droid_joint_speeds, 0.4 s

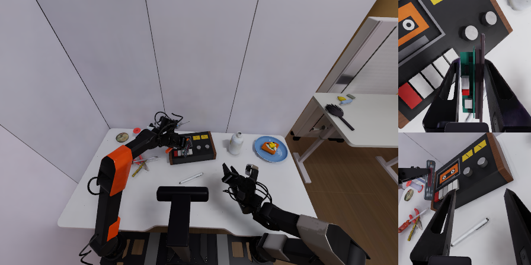R joints 50 70 -29 -28 -35 48, 268 -168 199, 94 24 -23, 4 -78 -62, 47. L joints -32 119 -109 32 -14 -17, 423 28 160, 43 -57 -69, -44 -81 40, 22. Camera -83 -33 815, 66 0 -75, 2 -100 2

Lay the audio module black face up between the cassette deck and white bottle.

[0.26, 0.29, -0.14, -0.09, -0.15, 0.13, 0.51, -0.17, 0.03, 0.03, -0.15, -0.03, -0.39, 0.88]
